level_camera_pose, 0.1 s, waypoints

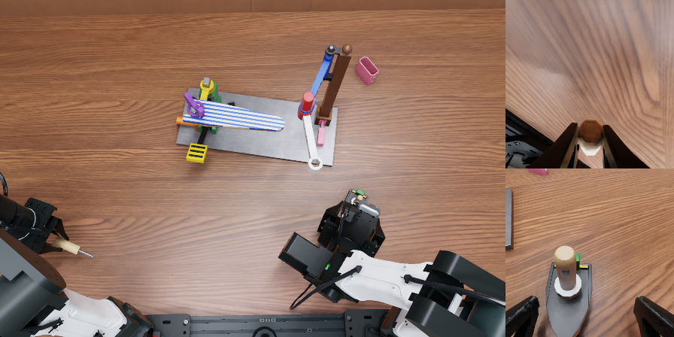R 221 870 199, 45 46 76, 88 -8 -47, 74. L -376 843 139, 29 94 -17, 37 5 93, 16. Camera 912, 0 95 33, 100 0 0
R555717300545546576588492453074 L406711285529594483537505593016

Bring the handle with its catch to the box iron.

R552713300542545578588501452075 L414711288531594488528503596000
